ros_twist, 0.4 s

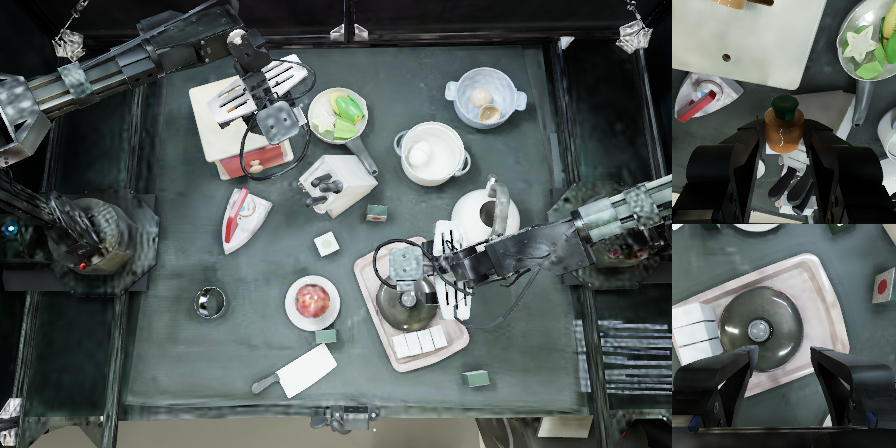R -85 -117 83, 0 35 -94, 100 -1 0, 47. L 160 131 174, -16 -13 -98, 49 -87 3, 26. Camera -196 25 925, 24 1 -97, -1 -100 -1

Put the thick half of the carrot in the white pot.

right_twist: {linear: {x: 0.000, y: 0.000, z: 0.000}, angular: {x: 0.00, y: 0.00, z: 0.00}}
right_gripper: {position: 0.046}
left_twist: {linear: {x: 0.004, y: -0.122, z: -0.003}, angular: {x: -0.04, y: -0.02, z: 0.27}}
left_gripper: {position: 0.019}
